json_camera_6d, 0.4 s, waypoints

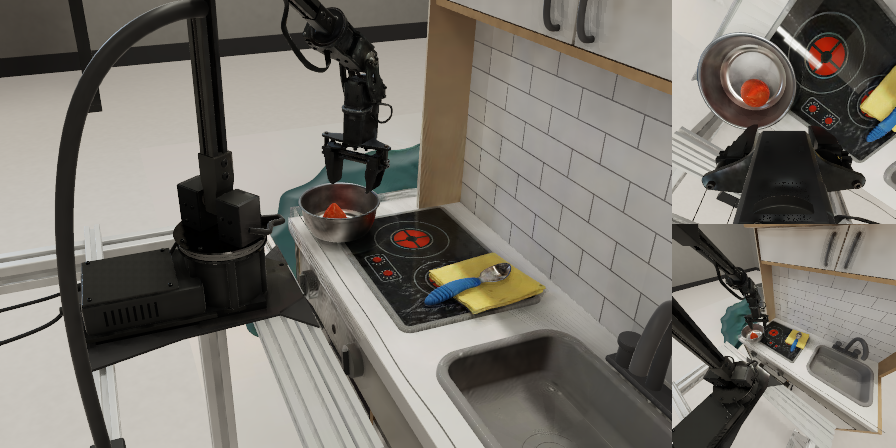R 24 -61 900, -2 89 45, 85 25 -47, 51. Camera 483, -1 -88 -48
{"arm": {"position": [0.024, -0.061, 0.900], "rotation": [0.531, -0.370, 0.762, 0.847, 0.252, -0.467], "gripper": 0.051}}

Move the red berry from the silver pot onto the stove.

{"arm": {"position": [0.011, -0.066, 0.926], "rotation": [0.478, -0.404, 0.780, 0.878, 0.224, -0.423], "gripper": 0.050}}
